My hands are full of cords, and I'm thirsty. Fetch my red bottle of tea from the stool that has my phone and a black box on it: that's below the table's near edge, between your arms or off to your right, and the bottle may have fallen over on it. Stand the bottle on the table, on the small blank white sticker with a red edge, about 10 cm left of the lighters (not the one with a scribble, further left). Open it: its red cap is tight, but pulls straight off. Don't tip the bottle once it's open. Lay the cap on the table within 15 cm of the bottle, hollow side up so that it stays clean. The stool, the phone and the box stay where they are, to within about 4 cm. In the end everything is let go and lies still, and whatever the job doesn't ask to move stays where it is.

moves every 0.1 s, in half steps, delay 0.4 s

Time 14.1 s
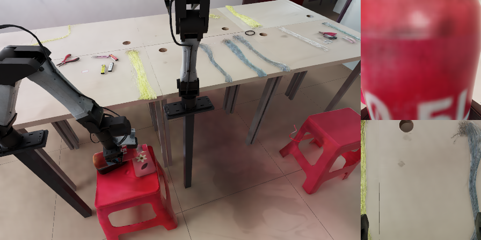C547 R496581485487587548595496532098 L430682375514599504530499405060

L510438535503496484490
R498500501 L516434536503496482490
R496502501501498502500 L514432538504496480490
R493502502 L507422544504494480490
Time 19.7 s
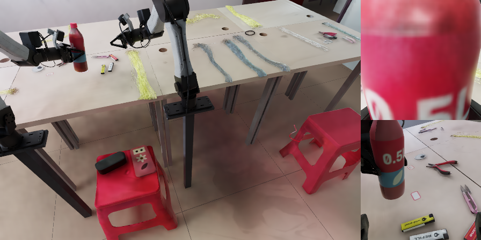C547 R408615495401516495497512599098 L374621485578516561563486424060

R437512487512464516500 L498480512534510498490
R447508490512470514500 L500474513534510498490
R451518483507474511500 L499480510532508499490
R461520478504480507500 L499480510530508499490
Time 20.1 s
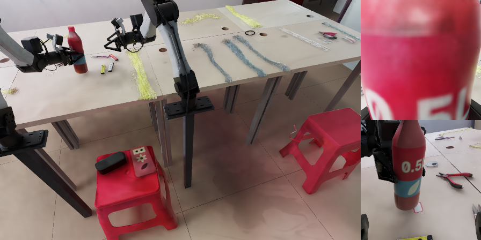C547 R398619496402508480481506598098 L370626489578511562563486424060

R459520483503484505500 L498486508525506499490
R467518486501488504500 L498488508523506499490
R473516485501490502500 L498492508519506500490
R478514489499492502500 L498494508517504499490
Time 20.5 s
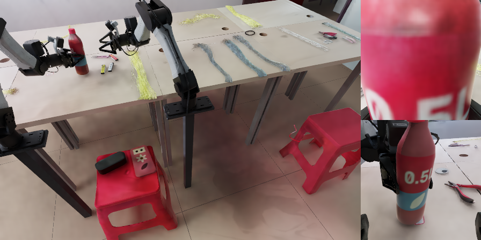C547 R390621495405503469469500595098 L370628489579508561562490422060

R480514490499494502500 L496496507515504498490
R480516490 L496498507515504498490
R480516490 L496500507515504498490
R481514492 L496500507513504500490
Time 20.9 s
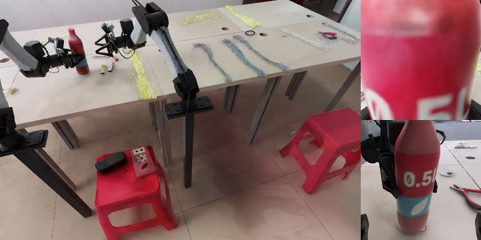C547 R386623493406503466466498594098 L371628489579506561561492421060

R483512495 L495502509511504499490
R482512497 L495504509511502499490
R485512500 L496504507511502499490
R489510501 L496504507511502499490
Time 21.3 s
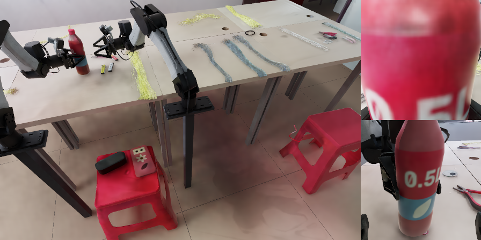C547 R383625491407502464464498593098 L371628489579504561561494421060

R491510501 L496504507509502499490
R493508502 L496504507509502499490
R493508502 L494504506509502499490
R493508502 L494502505506502500490
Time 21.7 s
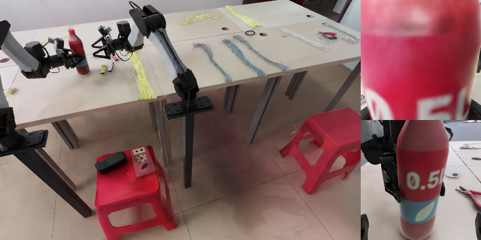C547 R382625490407502463463498593098 L371628489580504560561495421060

R493508502 L495502503
R496506501 L495502503
L497502503
L498502501
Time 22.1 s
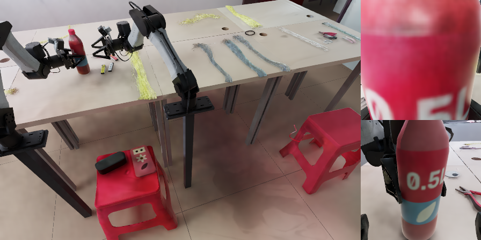C547 R382625491407502464464498593098 L371628490581501559559497419060

hold
hold
hold
hold
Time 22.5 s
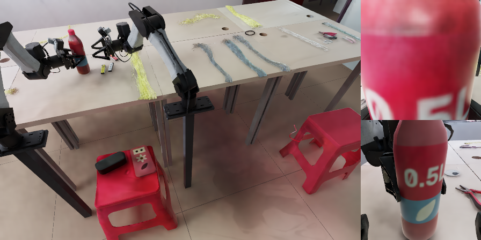C547 R381626491407502463463499593098 L371628490581501559559498419060

L498502501500498500539
L498502501500498500539
L498502501500500500533
hold
L507502498
L507500496
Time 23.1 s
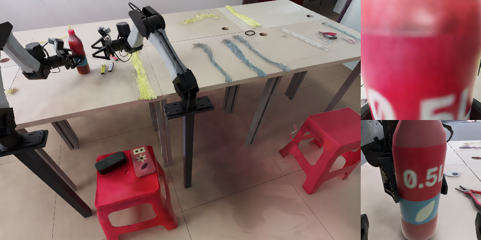C547 R381626491407502463463498593098 L370628490580501560560498420096

L507498498
L505496497
L501496496
R498500499 L491492489
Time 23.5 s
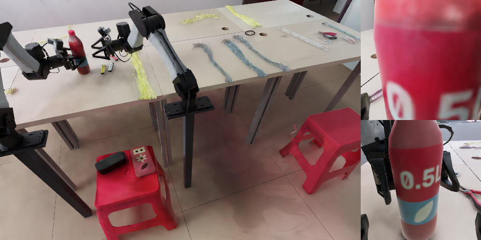C547 R381626491407502463463498593098 L369628490580501560560497420098

L482486482
R489502495 L466476469
R481506492 L452468458
R463508484 L448452453500502500500
R452510479 L452442452
R442510476 L463446457494508498500
R440510477 L472458462486510498500
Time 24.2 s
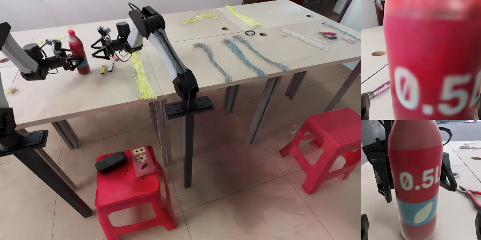C547 R380626490407502463463498593098 L365629488579502561561496421098

R443508482 L485466473474512496495
R450506487 L494470479466512494495
R461508490495504496500 L498468487461514492494
R468508494495504496500 L499466491459514490500
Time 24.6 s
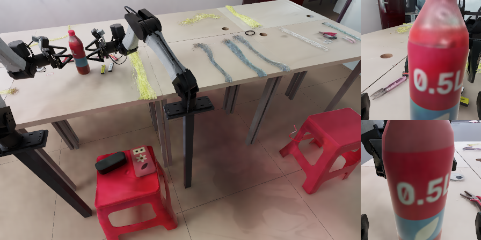C547 R372627486408501462462497592098 L356621484579501561561496421098

R480508498495504496500 L497468491455514488495
R485510500495504496500 L498470487454514486500
R494508500497502497500 L498468485452514485494
R496506501 L500462481453516483500
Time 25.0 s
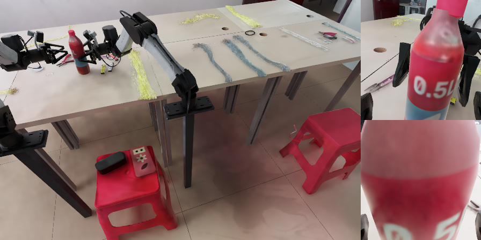C547 R364627483407501462462496592098 L355617484582508556557481420091

R498506501 L500458479453516482495
R498506501 L501458477452516479500
R499506502497500497460 L501464475451514475495
R500508500497500497460 L501470475448514472500
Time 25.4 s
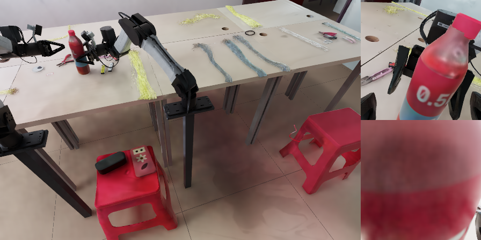C547 R363628483407501463463497593098 L354614487585515550552461424084

R500506500497502497460 L501480477445514468494
R499504502499502498460 L500480479443512468500
R499504502499502498460 L501486475456510474500
R499506502499502498460 L502482473460508475500
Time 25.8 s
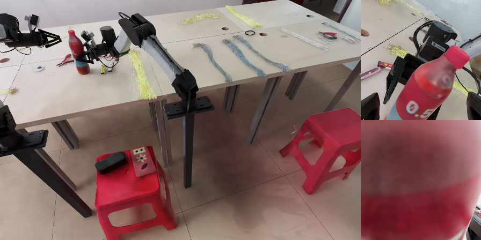C547 R362628483407501463463497593061 L353606487589517543545445429078

R499504502499502498460 L503480476464508474500
R501504502 L501476482466508475500
R500504500 L501478482473506477500
R501504502 L500476479473504477494
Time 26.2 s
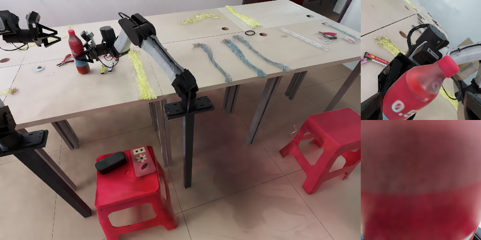C547 R362628483407501463463497593060 L353605488592517537537428441074

R501504502 L500476479472504475494
R502504501 L498472485476504476500
R500504500 L500476487481504480500
R500504500 L501480484482502482500
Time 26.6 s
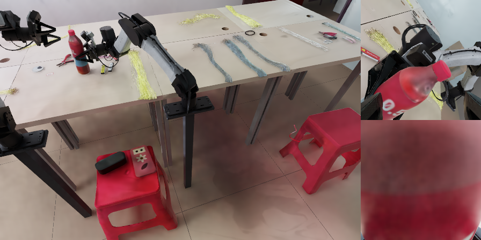C547 R362628483407501463463497593060 L353603487593515533531419450072

L501482484442496470500
L500484485400492457500
L500484487366488446500
L499484489348484443500
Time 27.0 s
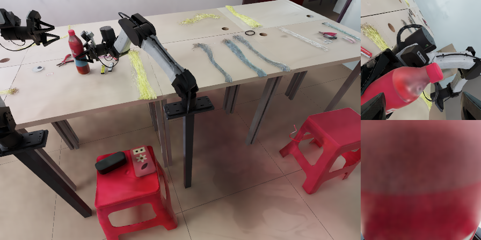C547 R362628483407501463463497593060 L353602488594513531526414456069

L500486487337484440500
L499486489333482438500
L499486489331482438500
L499486489331482438500
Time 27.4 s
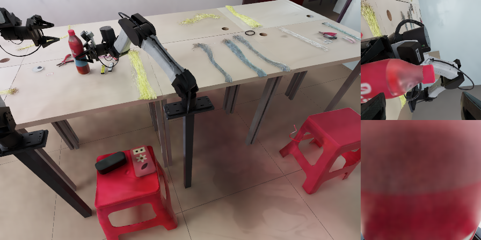C547 R362628483407501463463497593060 L353602486595513530513401504069

L500486487331482438500
L500484485331482438500
L501482484375488451500
L501480484419492465500
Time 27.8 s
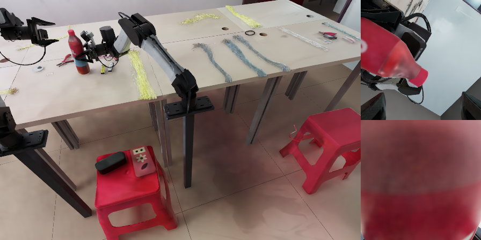C547 R362628483407502464464497593060 L353602485595514529488432572069

L501476484455496476500
L501478484474498484500
L501476482483500487500
L501474482489500488500
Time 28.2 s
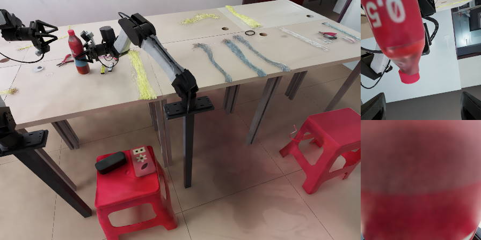C547 R362628483407502464464497593060 L354602485595513529473490596069

L501476484493500489500
L502478488496500493500
L503482490
L502488492
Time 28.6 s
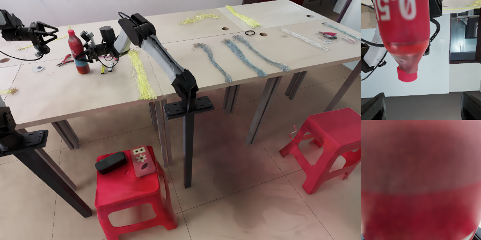C547 R362628483407502464464497593060 L354601484595512528472500596069

L501496496
hold
L500506500
L500506500
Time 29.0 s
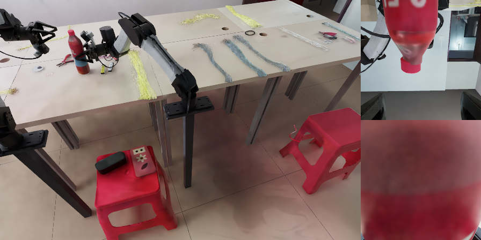C547 R362628483407502464464497593060 L354598483595509528471503596069

L499504502
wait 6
R502504501 L508502502502502501500
R502508499499498498490 L513502504500504500500
R503516497495498496490 L529502507500508500493
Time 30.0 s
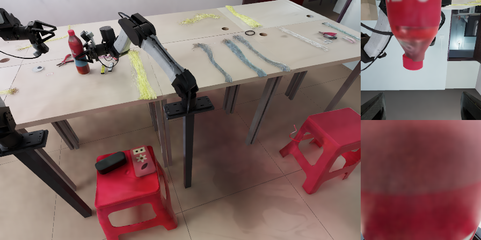C547 R362628483407502464464497593060 L354598482596509528472503596069

R504522495494498494490 L541502510500512500493
R504530493492498491490 L557508513500516500490
R506538494491498489490 L567518512496518501494
R507546492487498488490 L570526511492518500491
R509556490486498485490 L566526510492516500494
R509560490484498483490 L556524509494514500492
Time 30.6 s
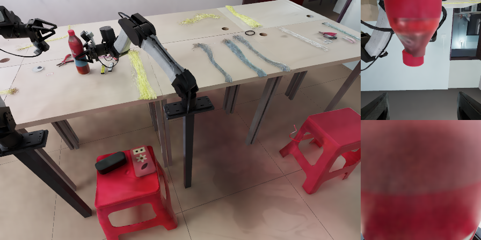C547 R362628483407502464464497593060 L357595483596509525475499597059

R510564488482498482490 L548522508496512501495
R510566488482498482490 L533522508494508500500
R510568488482498482490 L525522508494506500500
R510566488482496482490 L515522507494504500460
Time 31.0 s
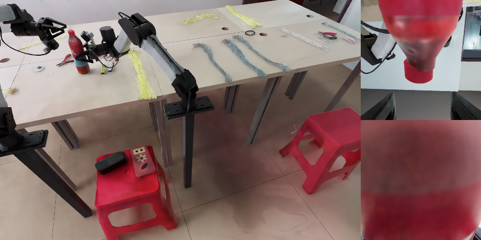C547 R362628483407502464464497593060 L368596484598509516484500599049

R510566488482496482490 L510522507494502500460
R510566488482496482490 L510522507494502500475
R510566488481496482490 L511526505494502500500
R508566488481496482490 L511526505494502500500
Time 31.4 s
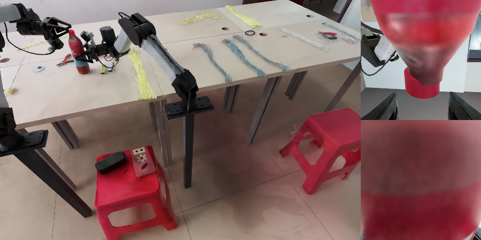C547 R362628483407502464464497593060 L371596484599509513487500599026

R508566488482496482490 L511526505494502500500
R508566488482498482490 L510526503493502502500
R510568488481498480490 L510524503493502502500
R510572488481498480490 L508524502493502502500
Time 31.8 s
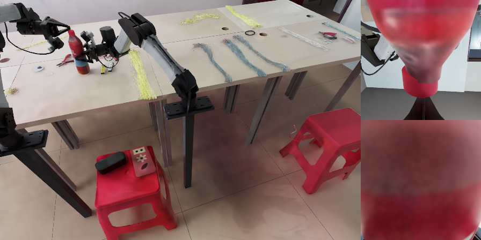C547 R362628483407502464464497593060 L371596484599508513487499599000

R512576487479496479490 L506524502493502502500
R513582485478496477490 L506524502494500505500
R513588485477496474490 L506520500496500507500
R513594483475496473490 L506520500497500510500
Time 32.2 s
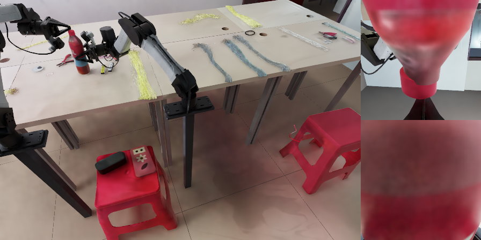C547 R362628483406502465465496593060 L371596485599506513487499599000

R516600482473496471490 L504512501497500510500
R516604482471496470490 L504506501496500511500
R516606482471496470490 L504494501496500511500
R516606482470498470490 L504484501497500510500
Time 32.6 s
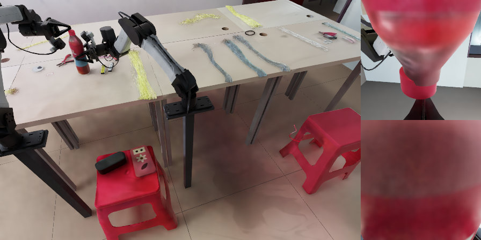C547 R362628483406502465465497593060 L371596485599503512488501599000

R516606482470498470490 L500474500498498506500
R516606482470496470490 L498464499
R516606482470496470490 L496454499
R516606482470496470490 L497442497
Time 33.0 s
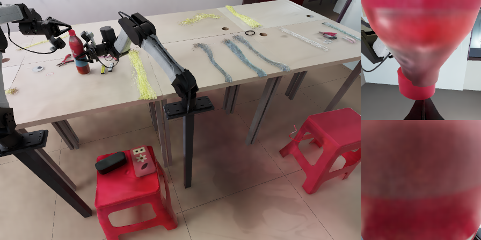C547 R363628483406502465465496594060 L372595485599508512488502599000

R516606482470496470490 L495432494508498502500
R516606482470496470490 L496422493510498501500
R516606482470496470490 L492412491511498497500
R516606482470496470490 L486408490511498493500
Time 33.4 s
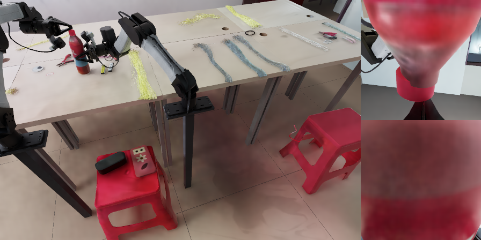C547 R363628483406502465465496594060 L373595486599510512488507599000

R517606480470496470490 L485404487511498493500
R516606482470496470490 L486406485511498493500
R517608480470496470490 L486414485509498492500
R516606482470496470490 L486424485505498491500
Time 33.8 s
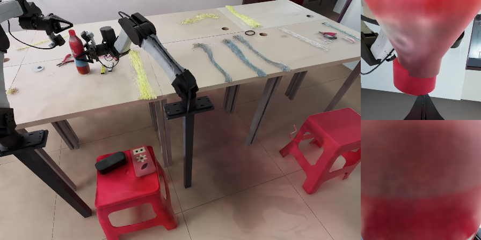C547 R363628483406502465465496594060 L374592486598513511488506599000

R517606480470496470490 L486434485505498491500
R516606482471496470490 L487440488505498491500
R513598483473496473490 L486448490505498491500
R511588485476496476490 L486448491507498492500
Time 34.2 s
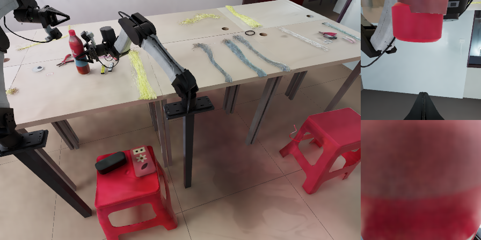C547 R363628483406502465465496594060 L374584485598513512488504599000

R508572488479496479490 L486450491509498492500
R505558491484496485490 L486450491511498493500
R504548493487496488490 L486452491509498492500
R504548493487496488490 L486452491511498491500
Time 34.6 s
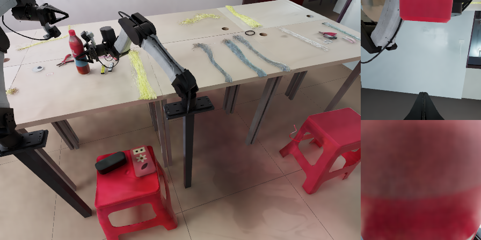C547 R363628483406502465465496594060 L374583484598513512488506599000

R502540494488496490490 L488456492509498492500
R499532496490496491490 L492460491509500492500
R499526496492496493490 L492462491509500492500
R499520498493496496490 L492466491510500495500
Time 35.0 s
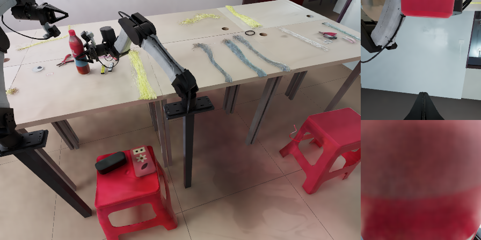C547 R363628483406502465465496594060 L374582484598513512487506599000

R499516498497496497490 L496472493509500497500
R499514498 L498480493506500500500
R498510499498496499490 L502488494
R498506499 L501496498
